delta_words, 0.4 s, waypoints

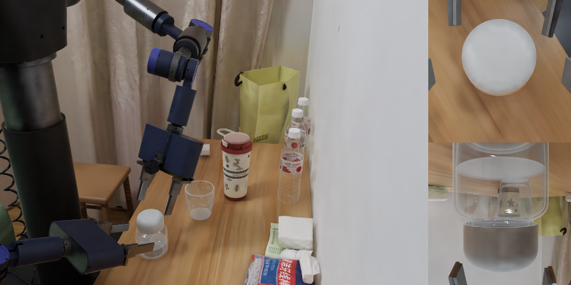R -178 614 767, 67 37 64, -69 0 72, 90. L -136 549 811, -28 90 -33, -77 -1 64, 83. Camera 680, 0 44 90, 100 0 0

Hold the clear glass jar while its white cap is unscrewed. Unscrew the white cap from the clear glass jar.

R right 22 down 12 away 23 tipaway 0 close 1 L left 7 down 29 near 11 tipaway 0 close 2
